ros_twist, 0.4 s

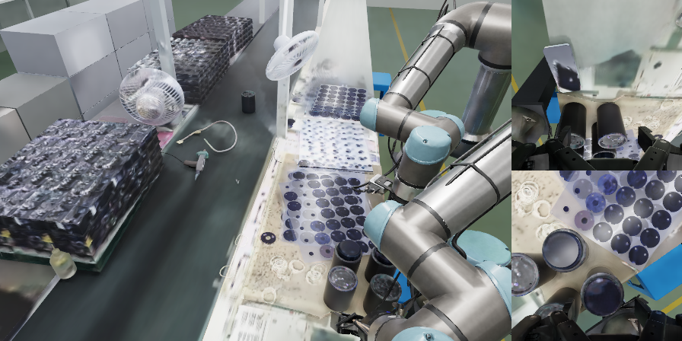R 170 274 150, 0 0 -100, -57 -82 0, 77. L 236 507 161, 7 -59 -81, 100 6 4, 88. Camera 369 888 812, 19 -77 -61, -97 -24 0

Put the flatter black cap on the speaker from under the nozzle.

right_twist: {linear: {x: 0.000, y: -0.002, z: -0.001}, angular: {x: 0.00, y: 0.00, z: 0.00}}
right_gripper: {position: 0.077}
left_twist: {linear: {x: 0.000, y: 0.000, z: 0.000}, angular: {x: 0.00, y: 0.00, z: 0.00}}
left_gripper: {position: 0.088}
